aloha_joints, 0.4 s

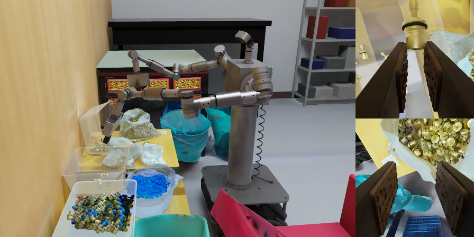R joints 157 -67 -92 -53 46 125 -50, 587 -381 285, -12 6 -99, 90 -41 -13, 32. L joints 6 80 -20 -37 -86 58 -24, 777 172 199, 36 -19 -91, -27 -96 10, 13. Camera 552 1775 902, -10 -93 -34, -99 10 0
[0.107, 1.404, -0.348, -0.648, -1.501, 1.006, -0.427, 0.17, 2.747, -1.167, -1.598, -0.929, 0.798, 2.187, -0.873, 0.41]

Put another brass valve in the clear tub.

[0.108, 1.417, -0.337, -0.683, -1.484, 1.004, -0.488, 0.00, 2.766, -1.170, -1.608, -0.903, 0.788, 2.186, -0.877, 0.39]
